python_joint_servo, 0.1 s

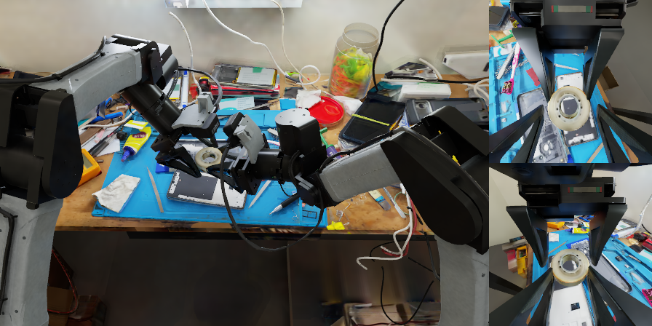R joints 34 116 56 37 -33 -12, 371 47 92, 35 88 -32, 93 -37 -1, 48. L joints -17 132 114 -76 40 95, 381 75 93, -25 -60 -76, -93 36 2, 76. Camera -123 -5 703, 62 0 -78, 0 -100 -1
right.servo_j([0.587, 2.017, 0.972, 0.646, -0.571, -0.209])
right.gripper.move(0.048)
left.servo_j([-0.305, 2.312, 1.994, -1.329, 0.707, 1.655])
left.gripper.move(0.076)

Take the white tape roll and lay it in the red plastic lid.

right.gripper.move(0.036)
left.servo_j([-0.299, 2.317, 2.015, -1.342, 0.706, 1.665])
left.gripper.move(0.078)
